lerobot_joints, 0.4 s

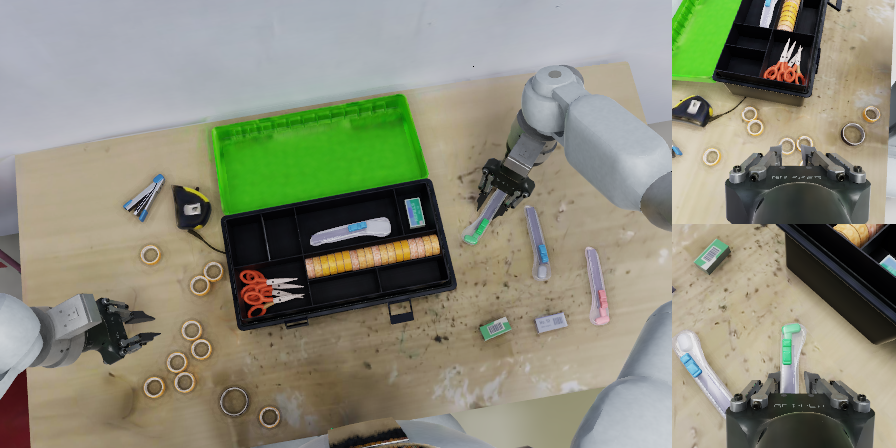R joints -7 47 -63 56 -3 38 -66, 427 -318 15, -27 26 -93, 70 72 -1, 28. L joints -57 3 124 -116 -29 21 46, 307 273 177, 10 -44 -89, -98 -20 0, 24. Camera 95 28 1340, 26 -5 -96, -19 -98 0
{"right_j1.pos": -6.6, "right_j2.pos": 47.1, "right_j3.pos": -63.4, "right_j4.pos": 56.1, "right_j5.pos": -2.8, "right_j6.pos": 37.9, "right_j7.pos": -65.9, "right_grip.pos": 27, "left_j1.pos": -56.6, "left_j2.pos": 2.6, "left_j3.pos": 123.9, "left_j4.pos": -116.3, "left_j5.pos": -29.0, "left_j6.pos": 21.3, "left_j7.pos": 46.0, "left_grip.pos": 23}

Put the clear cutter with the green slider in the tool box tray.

{"right_j1.pos": -2.4, "right_j2.pos": 42.2, "right_j3.pos": -62.5, "right_j4.pos": 64.2, "right_j5.pos": 0.9, "right_j6.pos": 34.7, "right_j7.pos": -71.4, "right_grip.pos": 11, "left_j1.pos": -56.6, "left_j2.pos": 2.6, "left_j3.pos": 123.9, "left_j4.pos": -116.3, "left_j5.pos": -29.0, "left_j6.pos": 21.3, "left_j7.pos": 46.0, "left_grip.pos": 22}
